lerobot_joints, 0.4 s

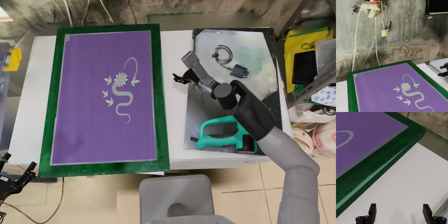R joints 51 33 -54 -87 50 41 -3, 624 -46 75, 71 46 -53, 61 -78 14, 70. L joints 58 29 -92 -126 -61 38 -60, 259 432 285, 90 -35 -25, -36 -93 -1, 70. Camera 184 43 854, 32 -2 -95, -7 -100 0
{"right_j1.pos": 50.9, "right_j2.pos": 33.5, "right_j3.pos": -54.0, "right_j4.pos": -86.9, "right_j5.pos": 49.8, "right_j6.pos": 40.8, "right_j7.pos": -2.6, "right_grip.pos": 100, "left_j1.pos": 57.8, "left_j2.pos": 29.2, "left_j3.pos": -92.1, "left_j4.pos": -125.5, "left_j5.pos": -61.5, "left_j6.pos": 38.2, "left_j7.pos": -60.1, "left_grip.pos": 100}

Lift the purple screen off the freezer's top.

{"right_j1.pos": 48.7, "right_j2.pos": 28.2, "right_j3.pos": -56.9, "right_j4.pos": -82.5, "right_j5.pos": 47.5, "right_j6.pos": 37.3, "right_j7.pos": -5.1, "right_grip.pos": 100, "left_j1.pos": 57.8, "left_j2.pos": 29.2, "left_j3.pos": -92.1, "left_j4.pos": -125.5, "left_j5.pos": -61.5, "left_j6.pos": 38.2, "left_j7.pos": -60.1, "left_grip.pos": 100}
